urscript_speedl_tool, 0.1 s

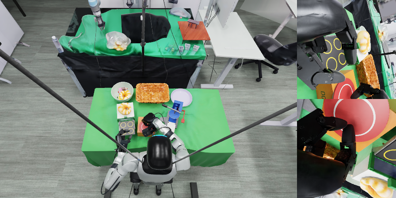R 3 1149 473, 0 100 -3, -84 2 55, 0, tips -2 85 120, 5 93 121, -40 49 63. L -121 1080 385, 78 15 61, 56 28 -78, 24, tips -13 -71 122, -12 -104 121, -51 -47 58. Camera 1265, 1 85 53, 100 -1 0

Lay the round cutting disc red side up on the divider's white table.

speedl(in_tool([0.000, 0.000, 0.000, -0.01, -0.02, -0.02]), a=5) # right
rq_move(255) # right
set_thumb([0.000, 0.000, 0.000]) # right
set_index([0.000, 0.000, 0.000]) # right
set_middle([0.000, 0.000, 0.000]) # right
speedl(in_tool([0.065, -0.040, -0.010, -0.74, -0.65, 1.44]), a=5) # left
rq_move(173) # left
set_thumb([0.000, 0.000, 0.000]) # left
set_index([0.000, 0.000, 0.000]) # left
set_middle([0.000, 0.000, 0.000]) # left
